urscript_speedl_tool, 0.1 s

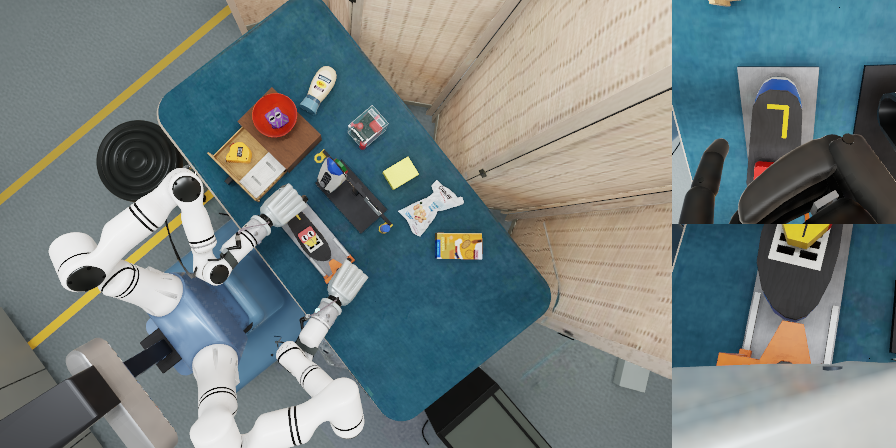R 4 1122 -100, -37 88 30, 64 1 77, 18, tips -30 84 133, -35 118 132, -30 80 72, -46 83 66, -64 89 60. L -145 1077 90, 11 99 -13, 76 1 64, 90, tips 36 49 139, 37 154 135, 32 81 71, 49 85 65, 65 90 57. Camera 1235, -1 100 4, 100 1 0

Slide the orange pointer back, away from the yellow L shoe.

speedl(in_tool([0.000, 0.000, 0.000, 0.00, 0.00, 0.00]), a=5) # right
rq_move(255) # right
set_thumb([0.000, 0.000, 0.000]) # right
set_index([0.000, 0.000, 0.000]) # right
set_middle([0.000, 0.000, 0.000]) # right
set_ring([0.000, 0.000, 0.000]) # right
set_little([0.000, 0.000, 0.000]) # right
speedl(in_tool([0.000, 0.000, 0.000, 0.00, 0.00, 0.00]), a=5) # left
rq_move(0) # left
set_thumb([0.000, 0.000, 0.000]) # left
set_index([0.000, 0.000, 0.000]) # left
set_middle([0.000, 0.000, 0.000]) # left
set_ring([0.000, 0.000, 0.000]) # left
set_little([0.000, 0.000, 0.000]) # left
